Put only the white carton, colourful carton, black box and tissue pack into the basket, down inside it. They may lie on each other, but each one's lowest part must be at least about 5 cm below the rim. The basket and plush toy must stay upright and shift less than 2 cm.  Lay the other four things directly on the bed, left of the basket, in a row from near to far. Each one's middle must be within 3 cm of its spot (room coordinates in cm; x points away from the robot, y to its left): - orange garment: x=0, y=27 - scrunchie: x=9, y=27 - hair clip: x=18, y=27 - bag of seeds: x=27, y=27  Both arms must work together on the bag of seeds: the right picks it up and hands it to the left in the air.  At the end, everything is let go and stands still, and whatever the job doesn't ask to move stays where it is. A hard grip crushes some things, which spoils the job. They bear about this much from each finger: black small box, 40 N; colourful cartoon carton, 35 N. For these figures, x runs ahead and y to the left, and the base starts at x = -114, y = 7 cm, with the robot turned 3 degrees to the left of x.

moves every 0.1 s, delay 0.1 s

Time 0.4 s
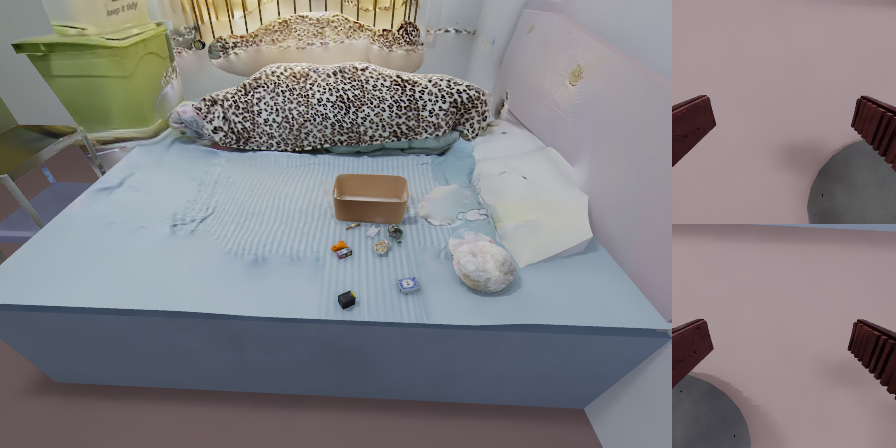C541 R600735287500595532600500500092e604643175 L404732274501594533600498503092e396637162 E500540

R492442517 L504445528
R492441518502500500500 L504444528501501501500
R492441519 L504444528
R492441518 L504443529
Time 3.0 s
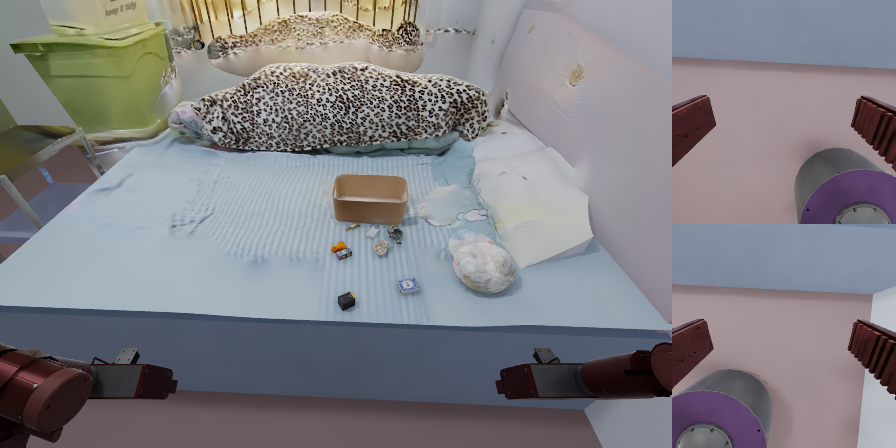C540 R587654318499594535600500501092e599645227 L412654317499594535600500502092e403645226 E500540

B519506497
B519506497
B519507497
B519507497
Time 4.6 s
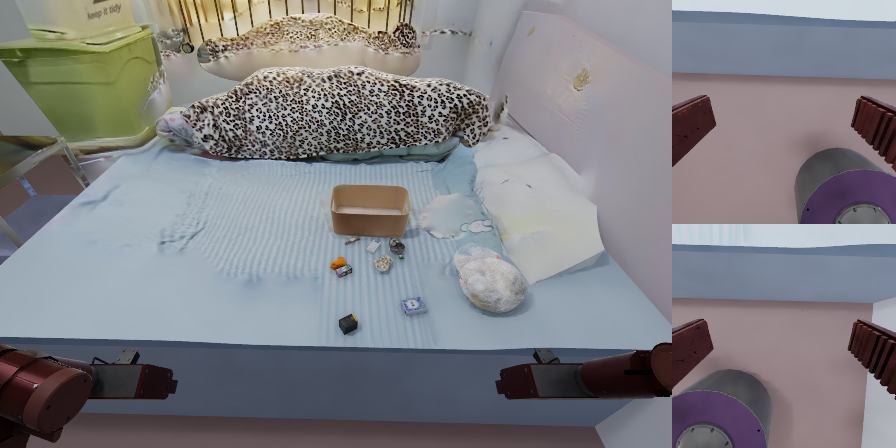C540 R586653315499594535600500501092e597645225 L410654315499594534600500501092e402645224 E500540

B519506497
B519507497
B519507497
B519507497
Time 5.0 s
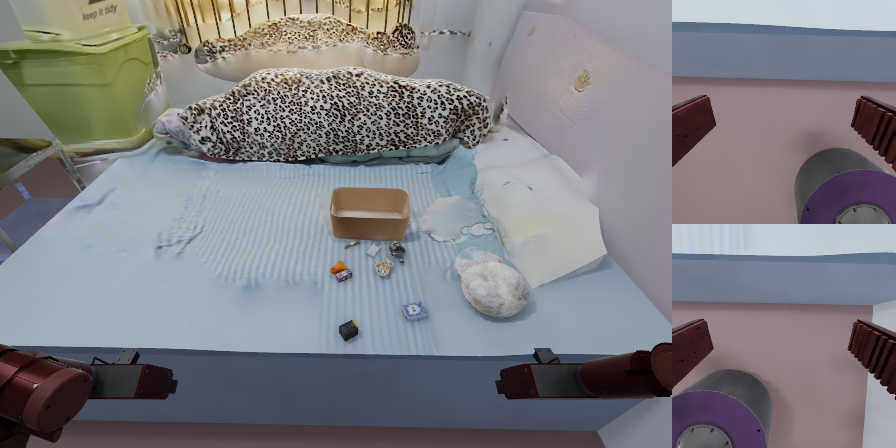C540 R582653315499594535600500500092e593644224 L407653315499594534600500501092e398644224 E500540

B519507497
B519506497
B519506497
B519506497
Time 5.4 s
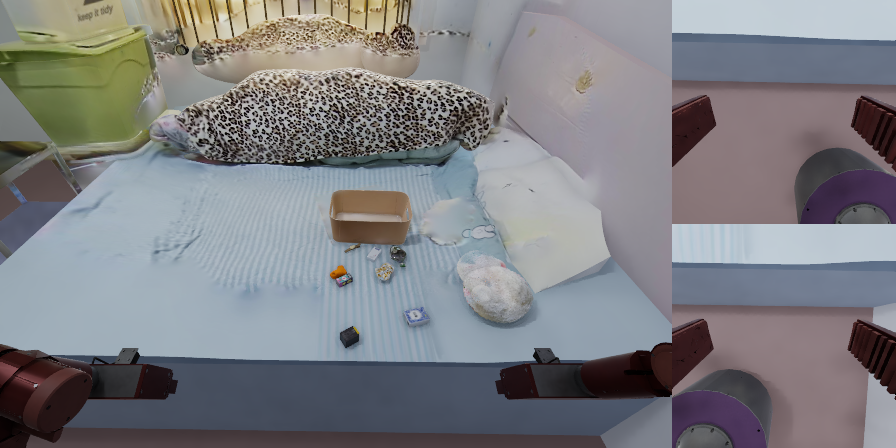C540 R587653316500594535600500500092e597644225 L411653317500594534600500501092e402644226 E500540

B519507497
B519507497
B519507497
B519507497
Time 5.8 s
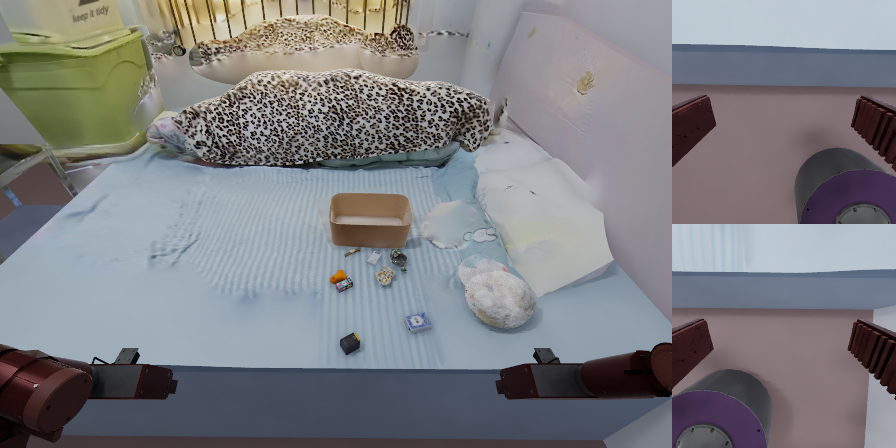C540 R587648313500594535600500499092e597639223 L411648315500594534600500500092e402639225 E500540

B519506497
B519506497
B519506497
B519507497
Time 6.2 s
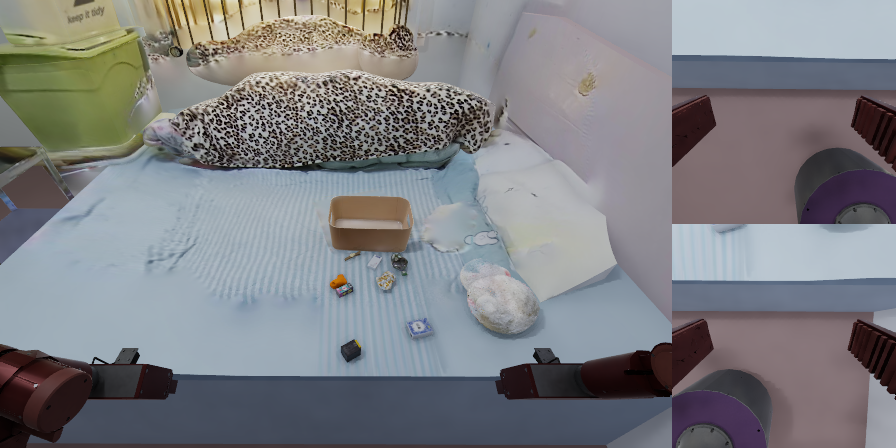C540 R589652317499594535600500501092e600643227 L414652317499594534600500502092e405643226 E500540

B519507498
B519507497
B519507497
B519506497
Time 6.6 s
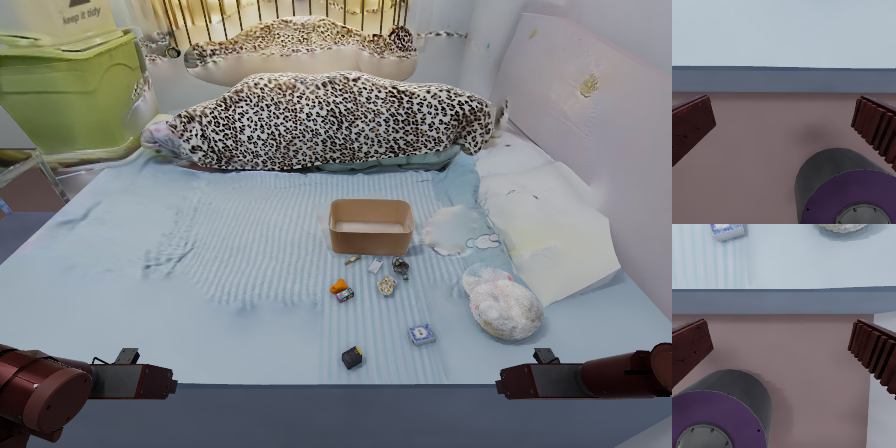C540 R589653315499594535600500501092e601645225 L413654314499594534600500502092e406645223 E500540

B519506497
B519506497
B519507497
B519507497
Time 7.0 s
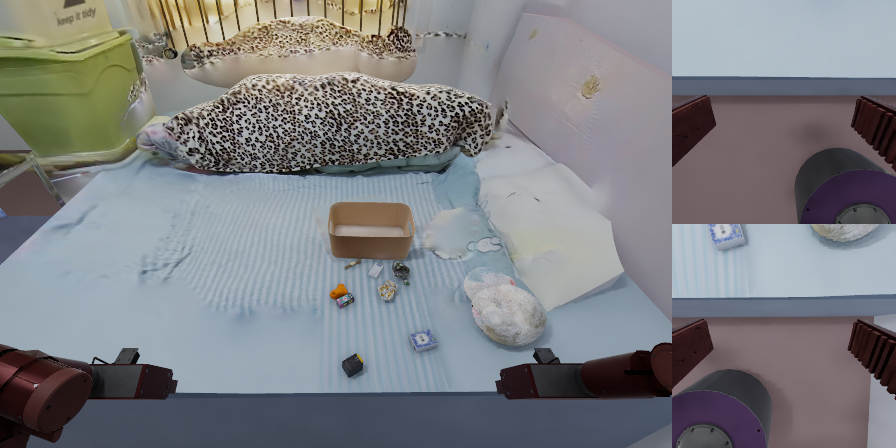C540 R590652315499594535600500501092e601643225 L414652315499594534600500501092e406643224 E500540

B519507497
B519507497
B519506497
B519506497
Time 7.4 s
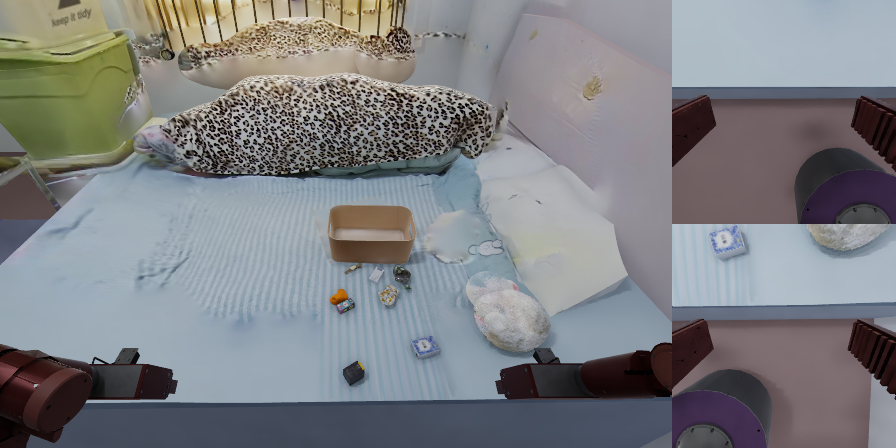C540 R587653317499594535600500501092e599645226 L412654316499594534600500502092e404645224 E500540

B519506497
B519507497
B519507497
B520507497
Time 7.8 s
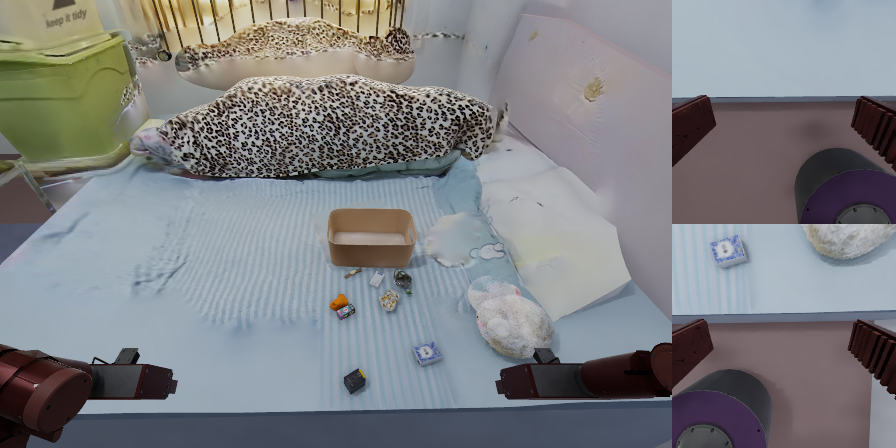C540 R585653320499594535600500501092e596644230 L410653320499594534600500501092e401644229 E500540

B520507497
B519507497
B519506497
B519506497
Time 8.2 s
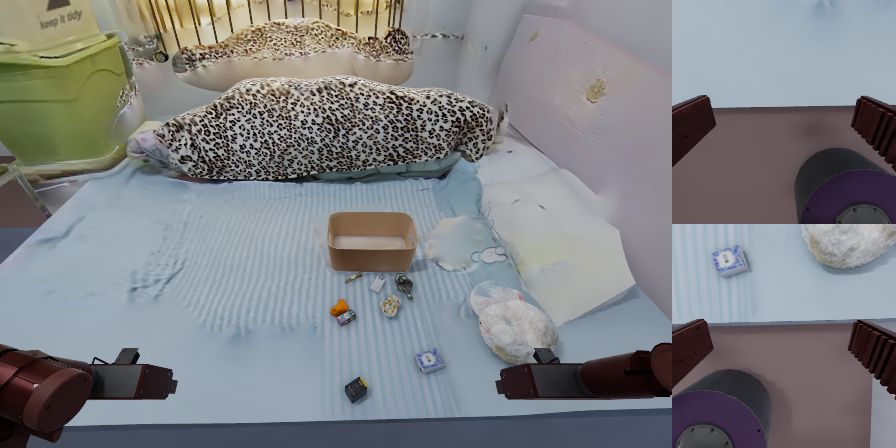C540 R590652316499594535600500501092e601644225 L414653316499594534600500501092e406644225 E500540

B519506497
B519507497
B519507497
B519507497
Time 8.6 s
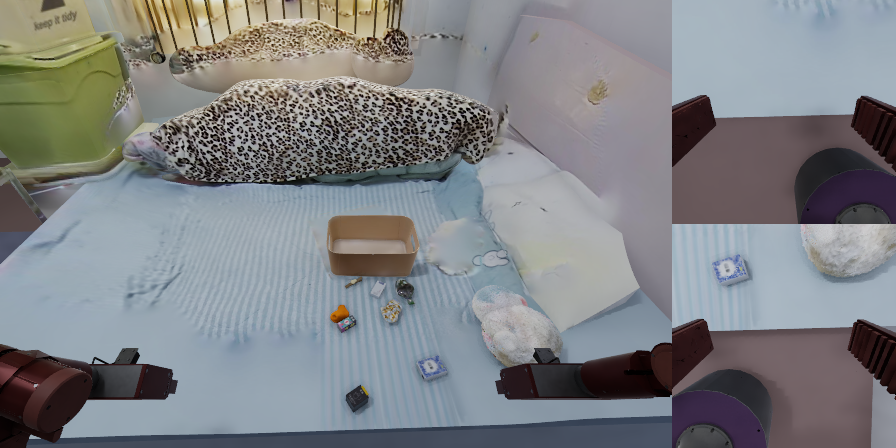C540 R588657316499594535600500502092e600649226 L412658314499594534600500503092e405649223 E500540

B519507497
B519506497
B519506497
B519506497
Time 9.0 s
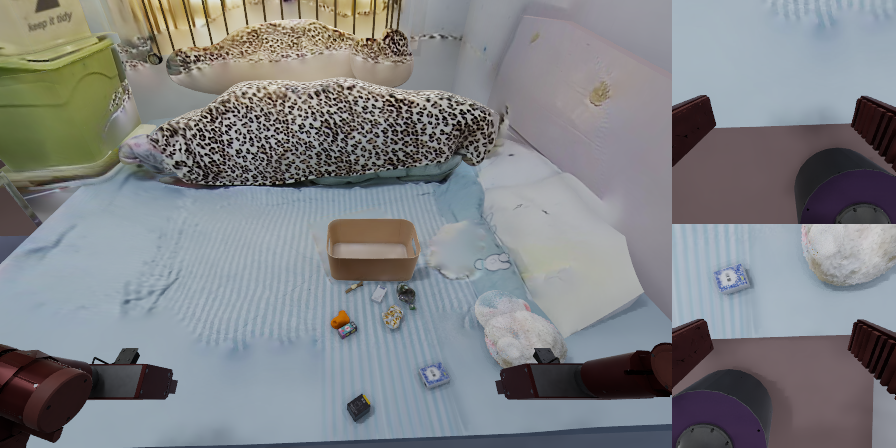C540 R586651315500594535600500500092e597643225 L411652316500594534600500501092e401643225 E500540

B519507497
B519507498
B519507497
B519507497
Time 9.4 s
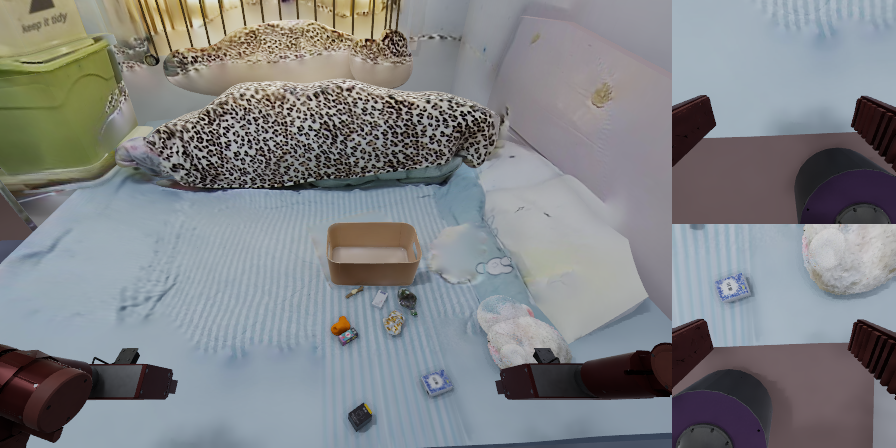C540 R588656321499594535600500501092e600647231 L413656320499594534600500502092e405647229 E500540

B519507497
B519506497
B519506497
B519506497
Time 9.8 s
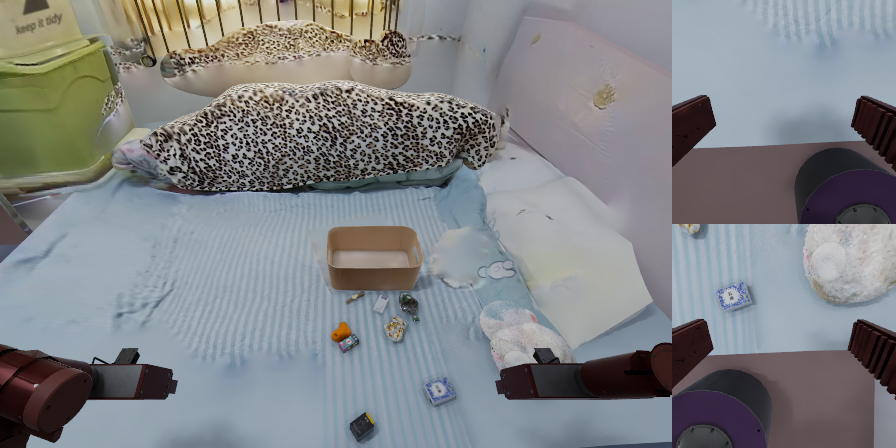C539 R588651316499594535600500501092e600642226 L413651315499594534600500502092e405642224 E500540

B519507497
B519507497
B519507497
B519507497
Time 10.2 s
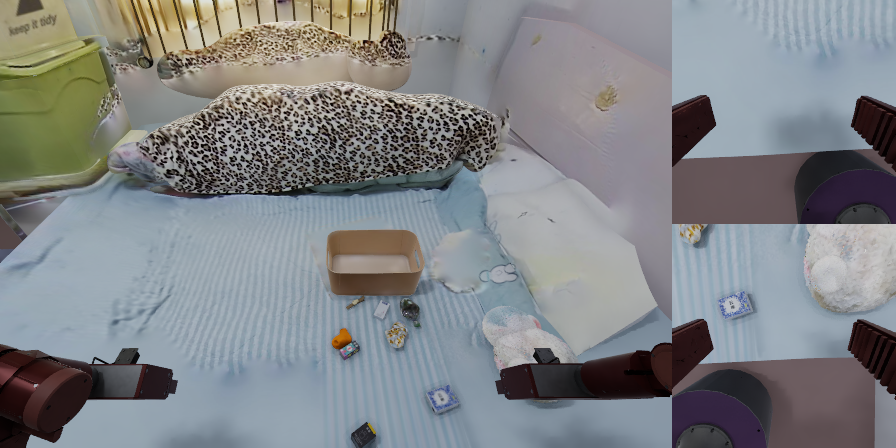C540 R583652316499594535600500501092e595644226 L408653316499594534600500501092e400644225 E500540

B519506497
B519506497
B519506497
B519507497
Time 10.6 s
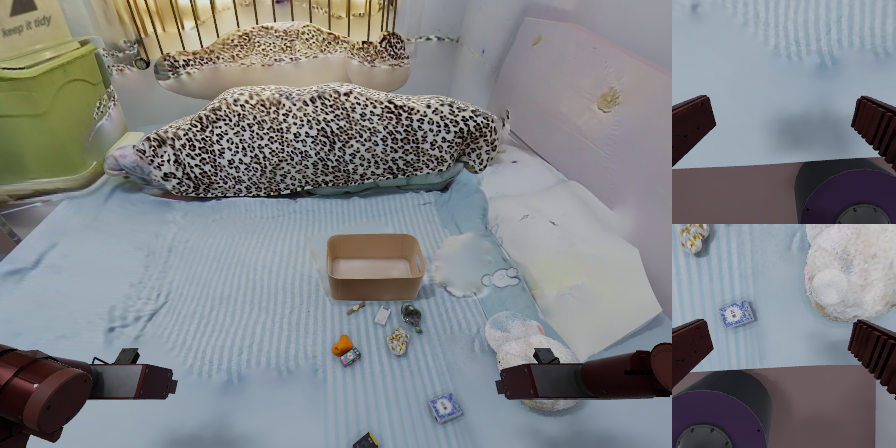C540 R587653315499594535600500501092e598644225 L411653314499594534600500502092e403644223 E500540

B519507497
B519507497
B519507497
B519507497
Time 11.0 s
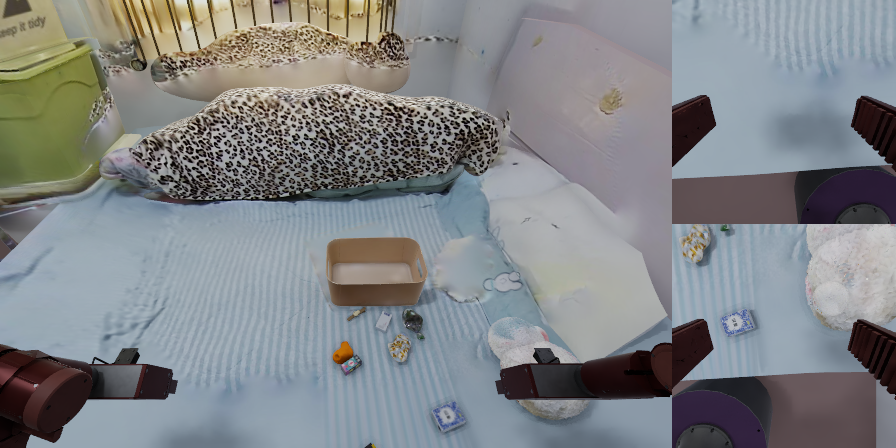C541 R588652315499594535600500501092e600643225 L413652314499594534600500502092e405643223 E500540

B519507497
B519507497
B519506497
B519506497
